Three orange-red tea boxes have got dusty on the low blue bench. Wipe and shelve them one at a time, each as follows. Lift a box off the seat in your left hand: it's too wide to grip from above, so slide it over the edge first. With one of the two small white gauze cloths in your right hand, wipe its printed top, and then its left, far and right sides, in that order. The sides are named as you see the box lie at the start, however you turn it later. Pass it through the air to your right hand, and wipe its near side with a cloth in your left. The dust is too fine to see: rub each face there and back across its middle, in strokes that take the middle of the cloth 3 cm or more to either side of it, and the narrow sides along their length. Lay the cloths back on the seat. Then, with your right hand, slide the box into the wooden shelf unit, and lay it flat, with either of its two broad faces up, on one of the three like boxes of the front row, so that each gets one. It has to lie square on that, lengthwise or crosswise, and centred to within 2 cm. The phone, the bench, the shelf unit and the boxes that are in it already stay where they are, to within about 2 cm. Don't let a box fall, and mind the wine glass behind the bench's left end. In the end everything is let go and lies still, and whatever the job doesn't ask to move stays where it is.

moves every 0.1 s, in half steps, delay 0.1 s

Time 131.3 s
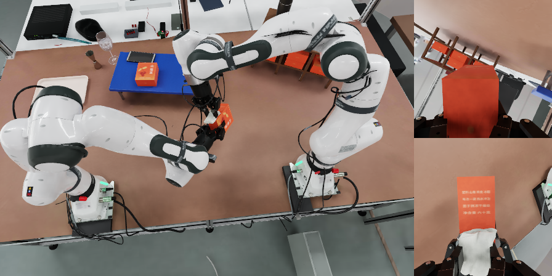C564 R499718386530588464582457463037e590623381 L507731389550520584418543538050e401623324

R500502496 L496494500
R500504496 L494496499
R500504498 L494496499
R500504498 L494496499
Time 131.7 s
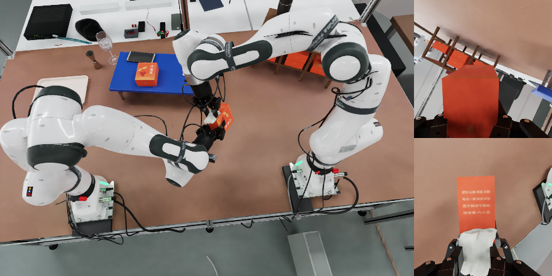C564 R499717386529589464582457462037e590622381 L507731389550520584418543538050e401623324

R502504498 L496496500
R502504498 L498496500
R504504498
R511506509
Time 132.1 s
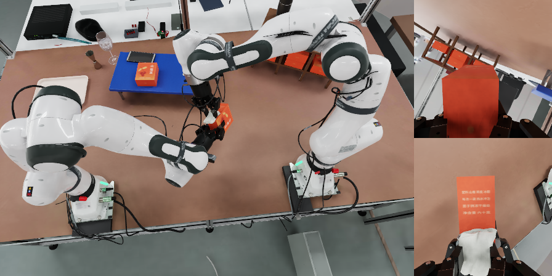C564 R498717386529589464582458462037e590622381 L507731388550520584418543538050e401623324

R516508520
R532514545
R548520571
R563526596
R572532611
R574532609
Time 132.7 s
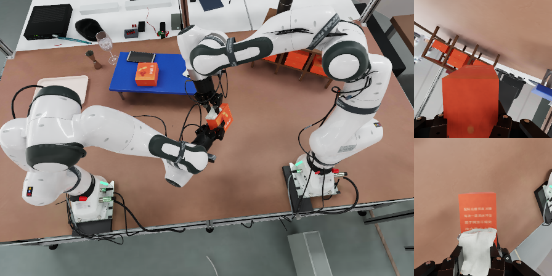C564 R502719393527588462582458461037e591622382 L506731389550519584418543538050e401623324

R569530601502494496490
R553524573505492494490
R542520550505492494490
R529516531505490494490
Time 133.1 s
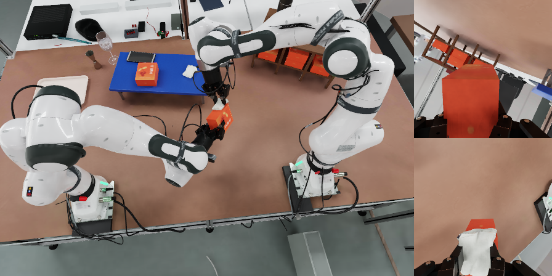C564 R509722405527588461581457460037e594622384 L507730389550519584418543538050e401623324

R524514522504490496490
R522512522504490496490
R520512522502490496490
R520512522502492496490
R520510522502492496490
R520510520502492496490
R520510520502492496490
R520510520502492496490
